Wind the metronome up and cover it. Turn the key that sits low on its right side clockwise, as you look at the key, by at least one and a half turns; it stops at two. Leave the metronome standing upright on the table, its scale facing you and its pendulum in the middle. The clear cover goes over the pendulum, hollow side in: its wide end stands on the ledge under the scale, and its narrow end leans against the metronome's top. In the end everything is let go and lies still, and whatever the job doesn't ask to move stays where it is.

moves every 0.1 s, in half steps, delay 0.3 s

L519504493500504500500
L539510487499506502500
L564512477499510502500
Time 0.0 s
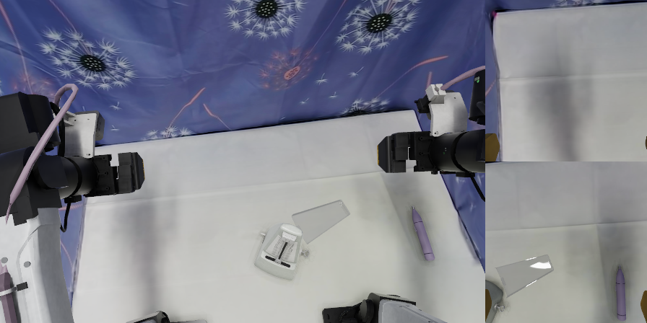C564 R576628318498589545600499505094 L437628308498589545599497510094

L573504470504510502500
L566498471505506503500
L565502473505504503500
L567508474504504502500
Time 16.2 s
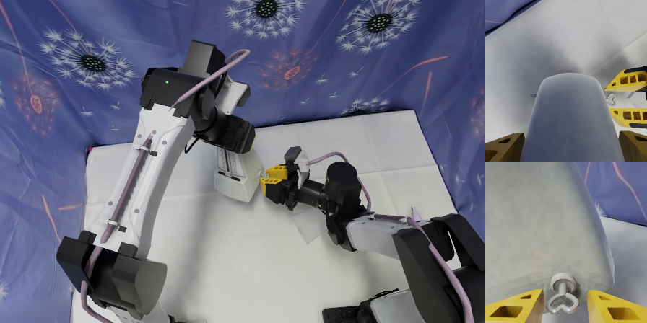C564 R510672325414523545550524583027 L493644335532591524588480458059

R501492498648466428500
R501492498648466428500
R501492498608476447500
R501492498570484468500
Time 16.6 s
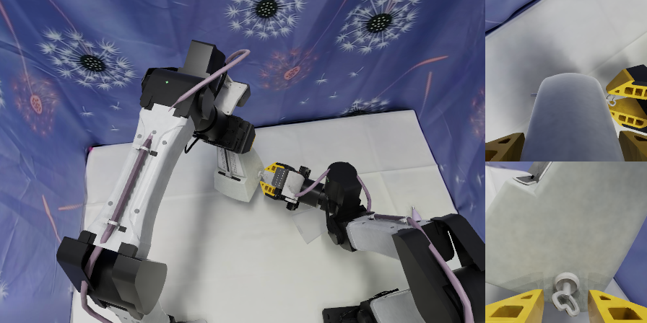C564 R510672325413522545530450581027 L493644335532591524588480458059

R501492498536492484500
R501494498521496492500
R501494498513498495500
R501494498509498495500
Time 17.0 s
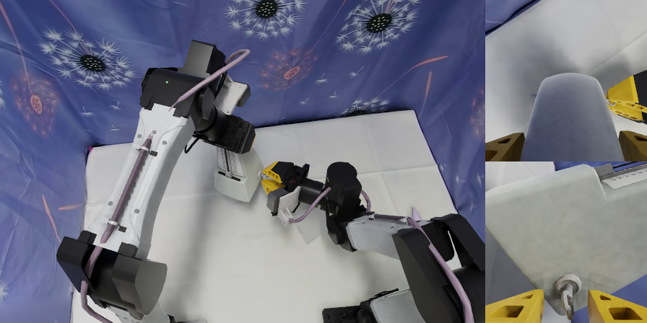C564 R510672325413521545505413550027 L493644335532591524588480458059

R501496498
R501496498
R500496500
hold
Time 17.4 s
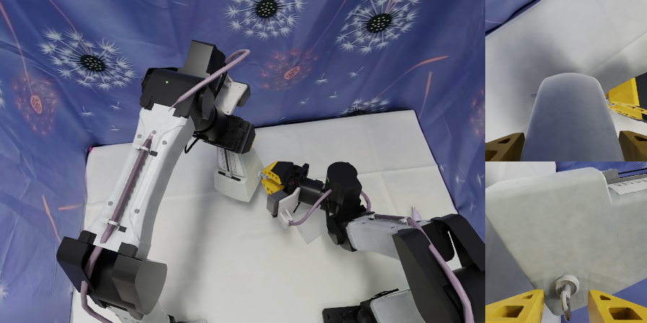C564 R510672325413521545501410544027 L493644335532591524588480458059

hold
hold
R500500500499500502473
R500500500499500502473
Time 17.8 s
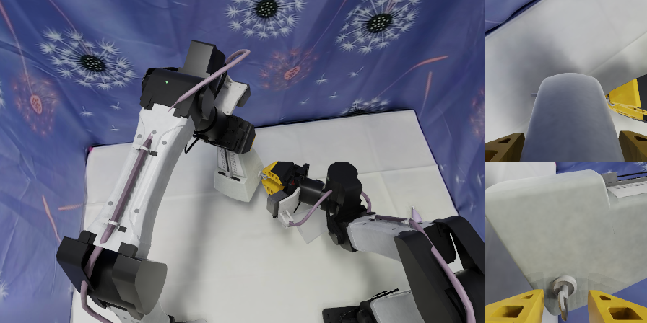C564 R510671325413521545500410543027 L493644335532591524588480458059

R500500500499500502492
hold
hold
hold
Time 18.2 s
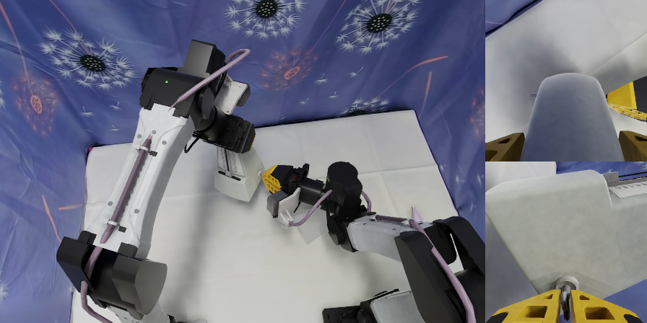C564 R510671325413521545500410543005 L493644336532591525588480458059

R501502498457510522496
R499502497416518543496
R499502497383526558496
R499502497368530567496
R499502497359532571496
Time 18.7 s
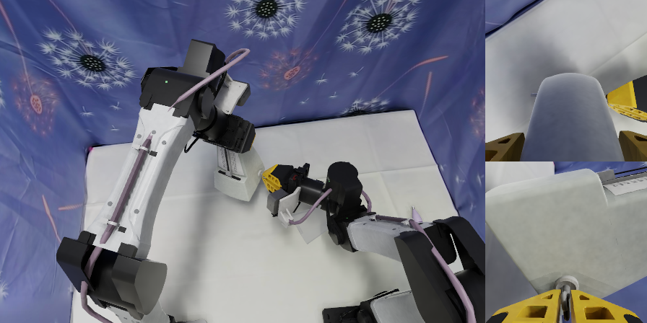C564 R510671325413520545506414551005 L493644336532591525588480457059

R499502497354532573496
R499502497351532574496
R499502497351532574496
R499502497351532574496
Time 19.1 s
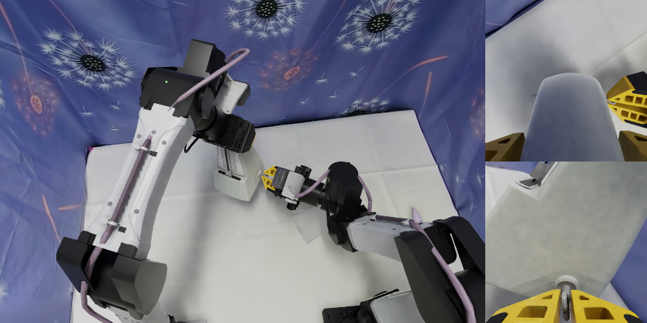C564 R510671325414521546537465586005 L493644336532591525588480457059

R499502497351532574496
R501502498351532574496
R499502497351532574496
R498502499351532574496
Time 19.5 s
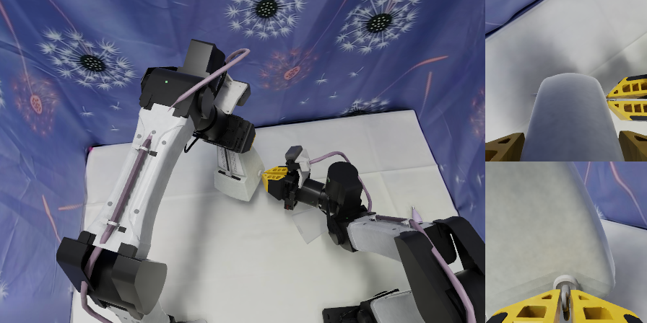C564 R510671325414522545551543575005 L493644336532591525588480457059

R498502499351532574496
R500502500351532574496
R500502500351532574496
R500502500393524554524
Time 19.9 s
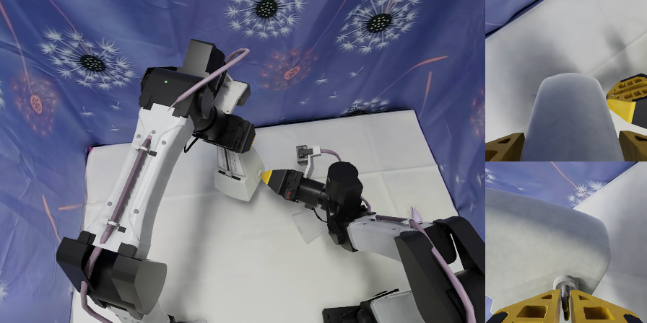C564 R510670325413523545532593515005 L493644336533591525588480457059

R498502499434514533524
R501504498468506516516
R501508498484502506500
R501508498490500502500
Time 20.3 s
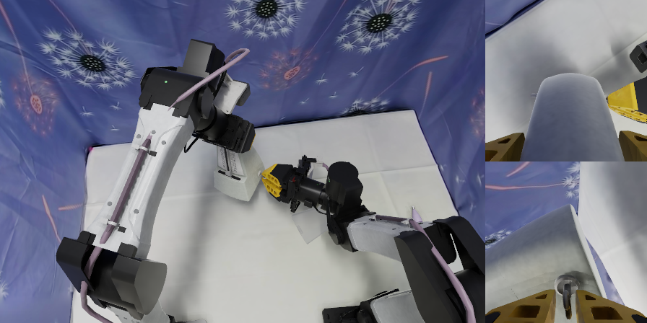C564 R510670326413522544499588452019 L493644336532591525588480458059

R501510498
R502510501536492479500
R502510501577484458500
R502510501611476441500
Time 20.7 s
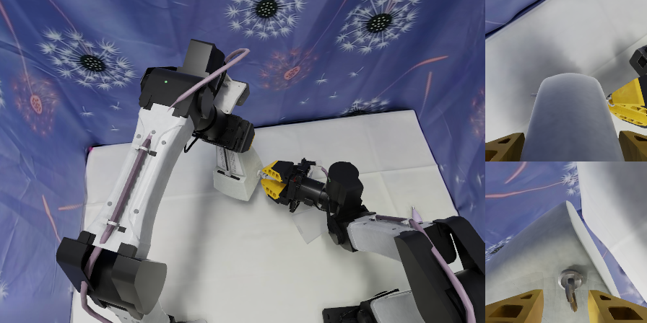C564 R510669326412521543493583445027 L493644336532591525589481458059

R502508501629472432500
R502508501637470429500
R502506501644470428500
R501502503646468427500
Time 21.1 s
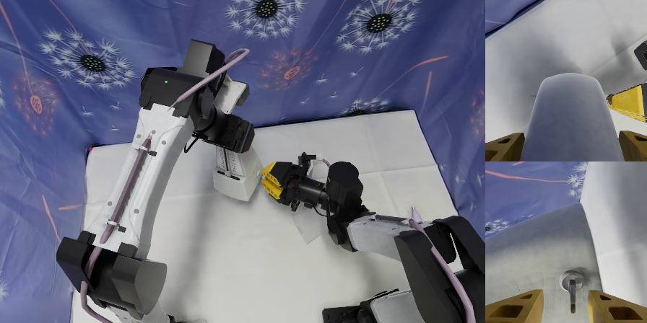C564 R509670325413522543511596474027 L493644336532592525589481458059

R502504501646468427500
R502504501647468425500
R502504501647468425500
R502504501647468425500
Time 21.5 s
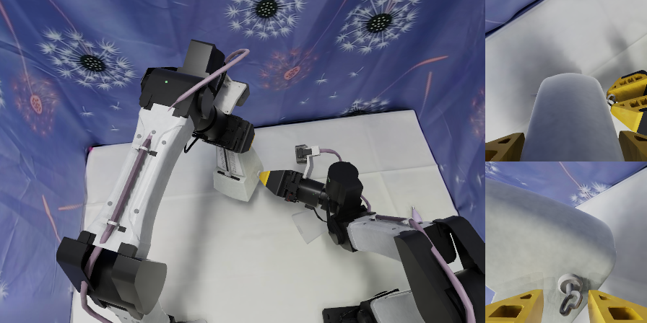C564 R509670325413522544541582540027 L493644336532592525589481458059

R502504501645468426500
R500504500645468426500
R500504500645468426500
R500502500646468427500
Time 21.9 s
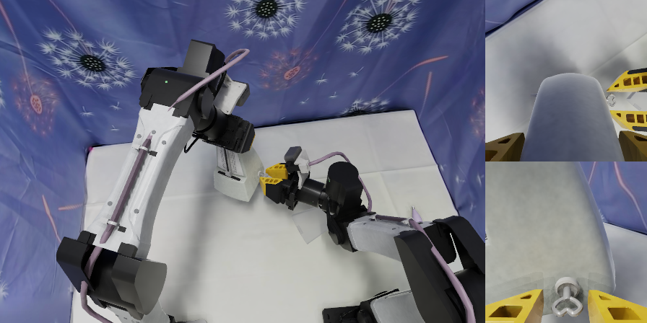C564 R509670325413521545549520585027 L493644336532591525589480458059

R500502500646468427500
R500504500607478446473
R500504500566486467473
R500502500535494481491
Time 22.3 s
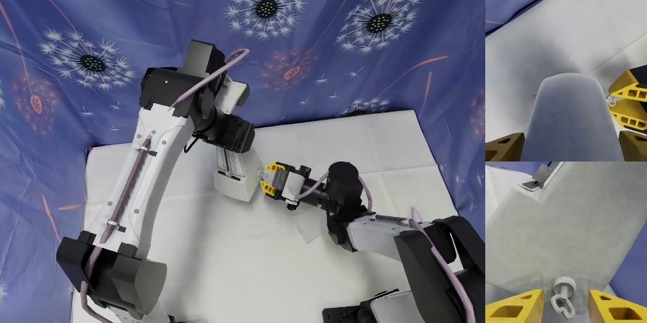C564 R510671325413520545528446579027 L493644336532591525589480458059

R500502500518496489500
R500502500511498494500
R500502500507500494500
R500502500464510516496
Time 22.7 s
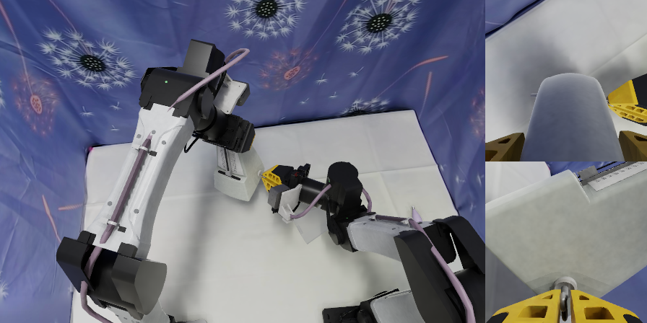C564 R510671325413520544511419558005 L493644336532591525589480458059

R500502500421518538496
R500502500385526557496
R500502500366532566496
R500502500357532570496
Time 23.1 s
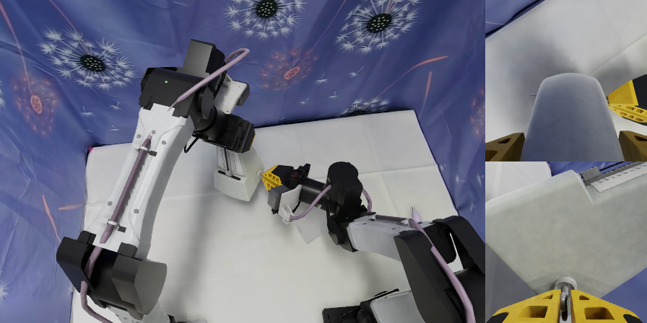C564 R510671325413520544513421560005 L493644336532591525589480458059

R500502500354534571496
R500502500352534572496
R500502500351534574496
R500502500349534573496
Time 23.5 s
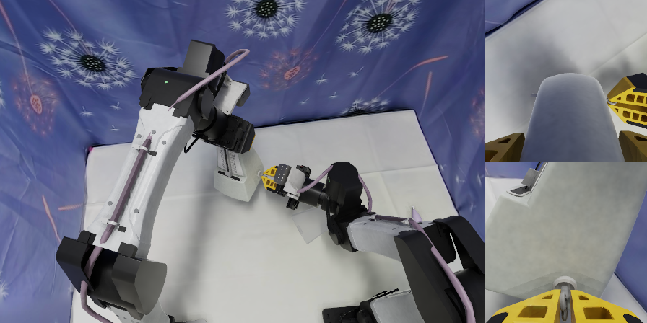C564 R510671325413521545540475588005 L493644336532591525588480458059

R500502500349534573496
R500502500351534574496
R500500500351534574496
R500500500351534574496
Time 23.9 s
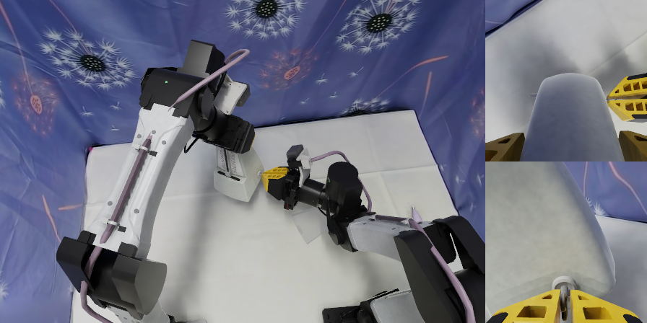C564 R510671325413522545550550571005 L493644336532591525588480457059

R500500500351532574496
R500500500353532575496
R498498499353532575496
R498498499392524556496
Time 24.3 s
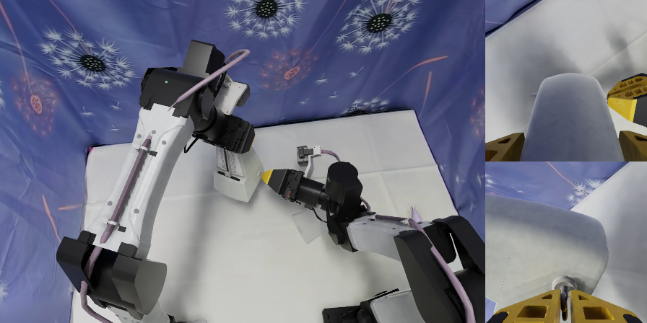C564 R510671325413523544531595510005 L493644336532591524588480457059

R500498500433514535496
R500498500465508519496
R500498500482504511496
R500496500490502507496
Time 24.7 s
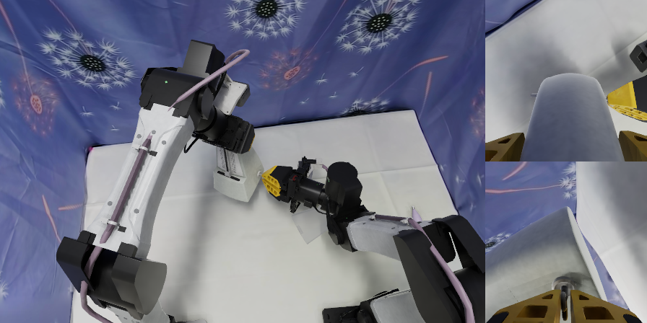C564 R510671326413523543498586449004 L493644336532591525588481457059

R500498500494500504496
hold
hold
hold
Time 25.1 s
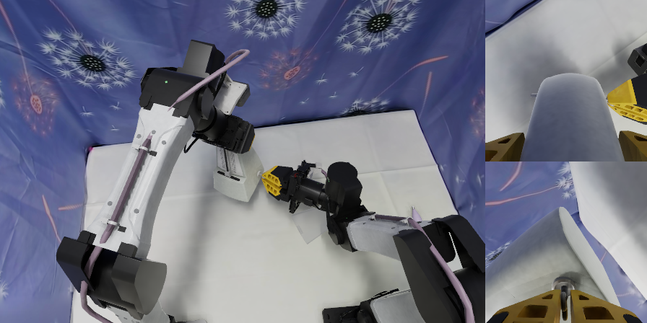C564 R510671326413523543492580441004 L493644336532591525588481457059

R498498499502498501524
R498496499502498501524
R499500497500500500516
hold
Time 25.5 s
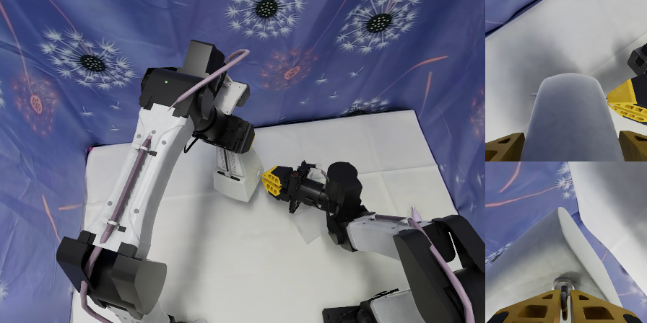C564 R510671326413523543491580440008 L493644336532591525588480458059

hold
hold
R521498492
R539494483
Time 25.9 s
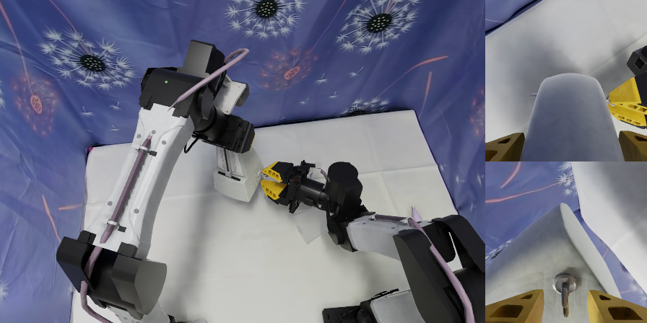C564 R510670325412522542491580441026 L493644336532591525589480459059

R555494472495500491506
R559496468492498483506
R554498470493494472510 L501504503501496503490
R545494479495490467508 L501510507503490503490
R540484494502490463512 L501522512503478508490
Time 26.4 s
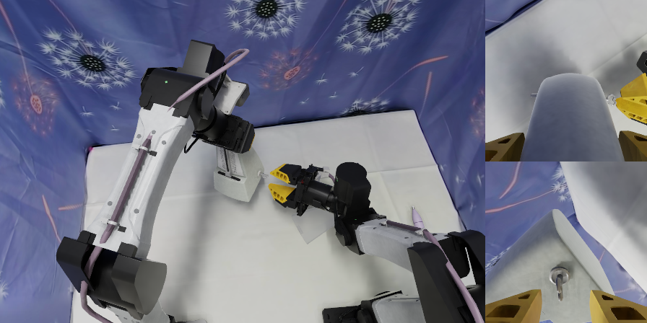C564 R516672323414529542492575434030 L493644336532591525589480458059

R541474506509488462508 L498534508499466513490
R545480508506490459511 L493540506497456516490
R549488509505492456508 L489540510501450518490
R552494511504492453512 L484540515502446519490
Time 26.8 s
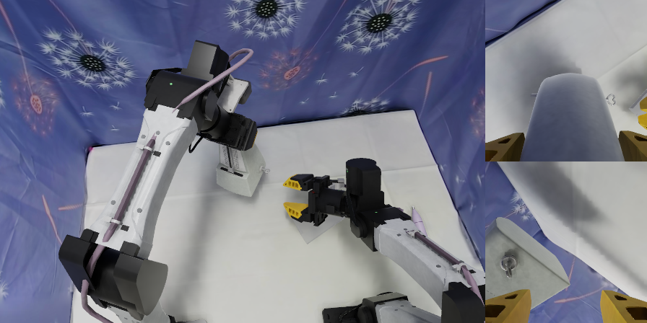C564 R523677315420551531507559420044 L494646338530591529590482461059

R555500510500492452508 L480540515503442521490
R557506511496494452512 L479540517503444521490
R558512509491494452508 L478544519503446521490
R561516506488494450511 L477550516500454520490
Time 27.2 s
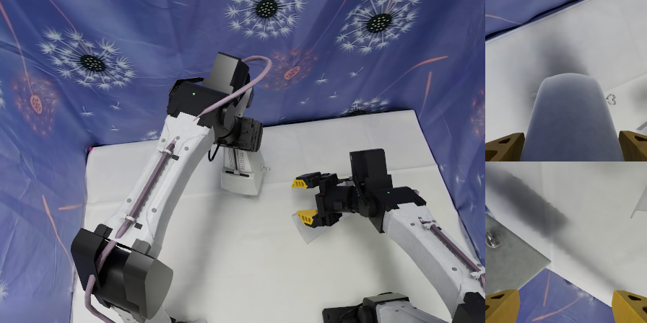C564 R530676312431569521522548415059 L496651340518592534597488479059

R562516504488494450508 L476556513498462519490
R562516504488494450512 L476552509499472517490
R558514503488496455508 L478546505500480515490
R546510506491496463500 L479538503499486513490
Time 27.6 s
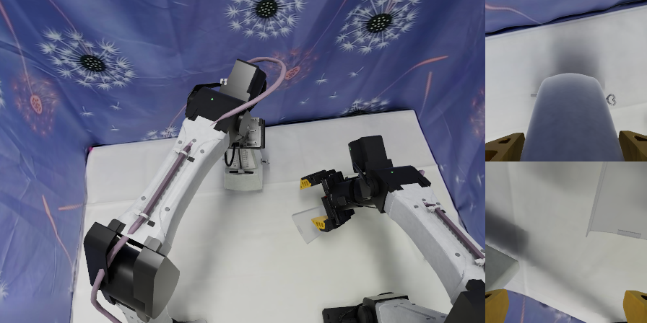C564 R538678310448585509535531411073 L496655342506592538600494499059

R540508505493496468507 L481536502499488513490
R536506503494496471507 L481534502499490513490
R530506501493494472500 L482534501499492513490
R528504502494494475500 L483534499499492513490
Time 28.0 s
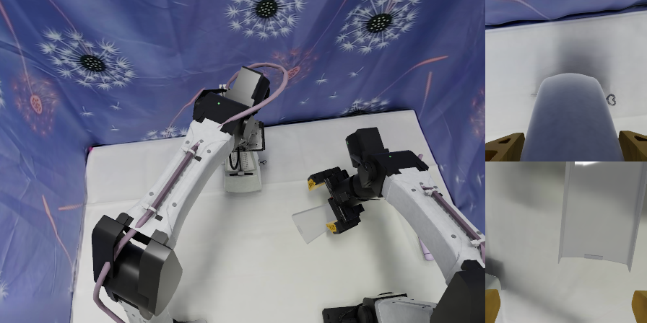C564 R545681309465594500540515409084 L495659342502592539600495505059

R520502505496494480500 L483530499499492513490
R521502503497496483505 L482522501499492513490
R521502503495494482505 L482518501499492511490
R522502501493496481500 L482518501499492511490
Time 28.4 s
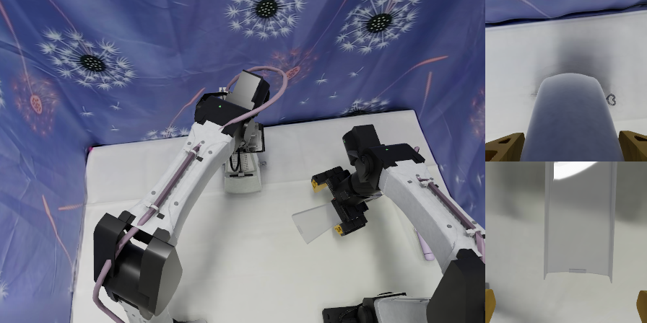C564 R549682308476597495541506409089 L495661342502592539600496506059

R515502505498496486500 L482518501499492511490
R511500505501496489500 L482518501499494513490
R506498505502496492500 L484516501499494511490
R505498504501496494500 L488512501500496509490
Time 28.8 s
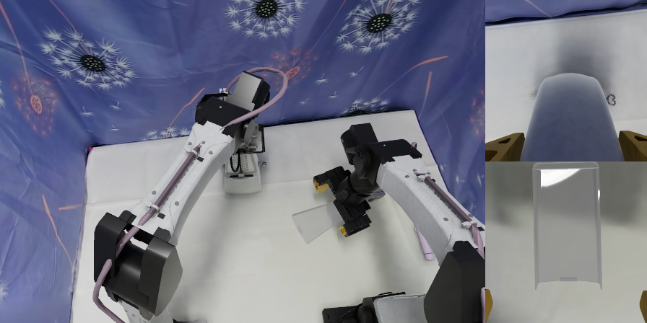C564 R551683307482598491542500409093 L495662342501592538600496506059

R505498504501496494500 L494508499
R505496504501496494500 L497504501
R505498504
R503498503
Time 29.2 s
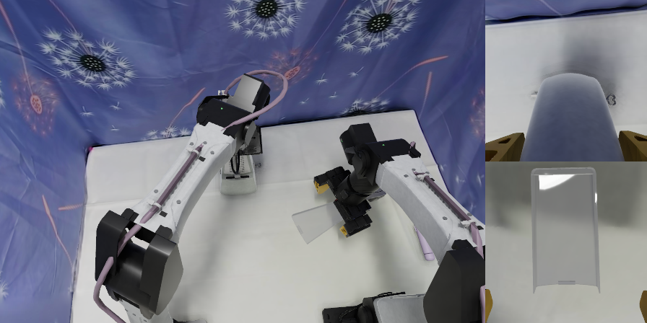C564 R552683307483598491543499410093 L493663342496592538600500509059

hold
hold
hold
hold
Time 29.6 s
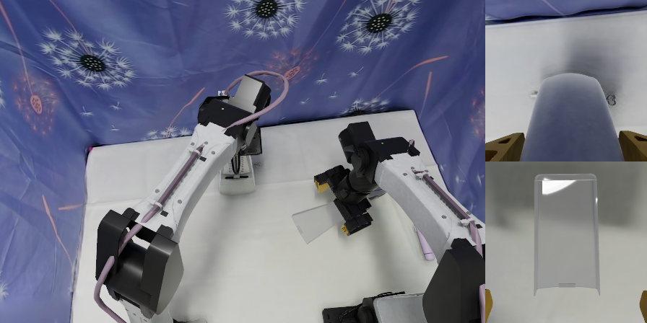C564 R552683308486599491543498410093 L493664342495592539600501509059

R491516496498500504500 L500502500498500499506
R482530492499500506500 L500504500
R473548483496500509500 L502506501
R466564469490502511500 L502508501
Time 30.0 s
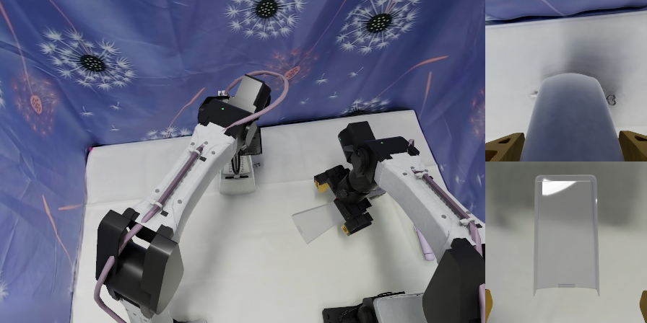C564 R552683308486599491544498410093 L493664342495592539600501509059

R470564464488504512500 L500508500498500499536
R476554467489506510500 L501508498498500499536
R482546472490506507500 L500508496497500501519
R485544475490506507500 L498508495
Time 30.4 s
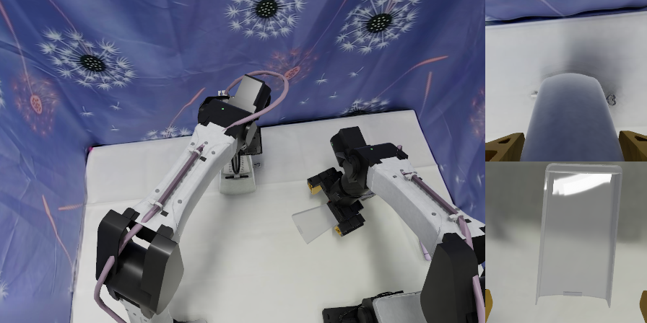C564 R549688308485599493547501411093 L493663343496592539600501509067

R488546474491506505500 L498510495
R490546473491506505500 L501510494
R492534474491506505500 L501510494
R494524475491506505500 L500508496
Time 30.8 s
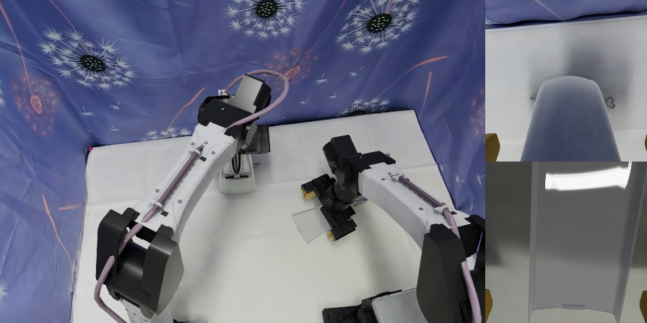C564 R546694307483598492546501411093 L493663343496592540600501509093

R495516478492506503495 L501490487
R497514479494506504495 L502474481
R497514479494506504492 L504454478
R498514479494504504492 L506432483504500495500
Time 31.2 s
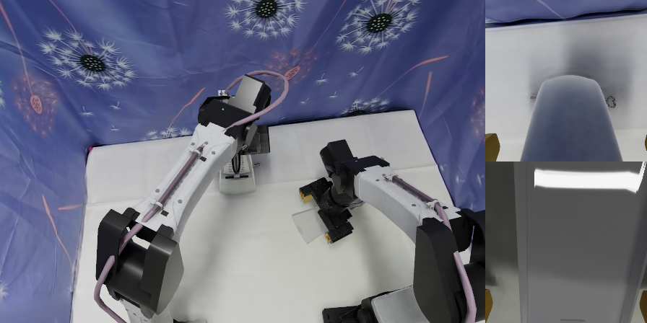C564 R546698307482598491546500411092 L493664343495592539600501509093

R499508484494504504492 L508410488510500493500
R497504492497502503492 L509400486512500492500
R499472497499502502492 L507398479516502490500
R501444498500502500492 L506400472519506487500
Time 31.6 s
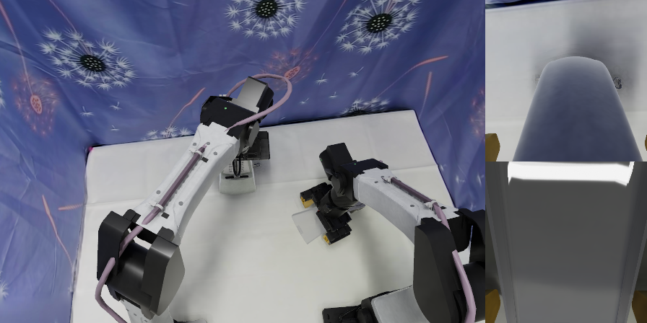C564 R545699305482598489545499411082 L493663338493594533600505509093

R493420506511494505492 L503404464518510484500
R483402527528486511492 L503414455517512483500
R476418528537474515495 L501436445513520482500
R471440520540466519495 L500456438512526479500
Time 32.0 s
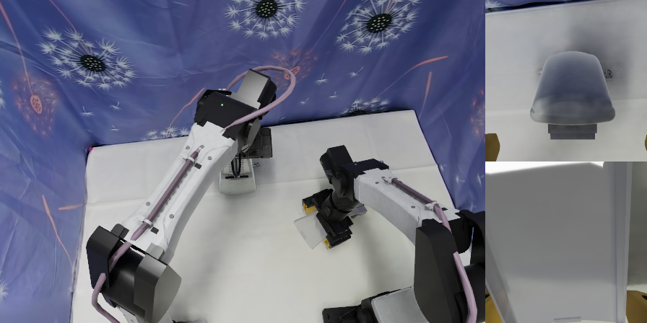C564 R546697300482597483544493411072 L493653335495593536600502508093

R470456513540460519506 L504468444513530477500
R471464502538458518500 L505472452513532477500
R472470494536456517500 L506476459513532477500
R472472494538456518500 L502482463513532477500
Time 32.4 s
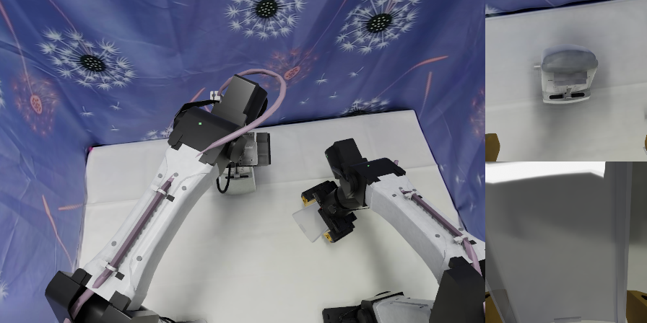C564 R543687303476597497552511415072 L493645327506590542600493500093

R472472494538454518500 L502484468513532477500
R470470493538454518500 L505486471513532477500
R470470493538454518500 L507486475514534475500
R468470492538454518500 L508488473514534475500
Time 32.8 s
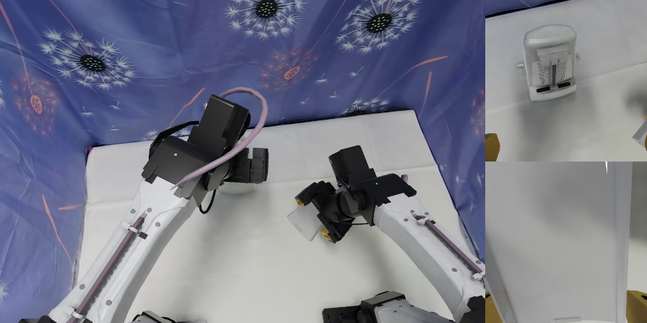C564 R538683304466593510564531430072 L494644321521586546598484487093

R468470492538454518500 L508486473514534475500
R468470492540454519500 L511484472515534476500
R467470489540454519500 L511484472515534476500
R469468490540454519500 L511484472515536476500
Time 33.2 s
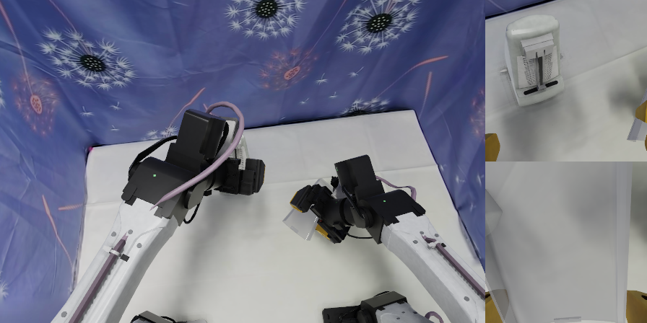C564 R534680303455587519572548450072 L494645318536581547593474473093

R469468490540454519500 L511482472516536474500
R469468490542454519500 L513482473519536473500
R470468488542454519500 L514482469519536473500
R472466489542456519500 L514480469519536473500
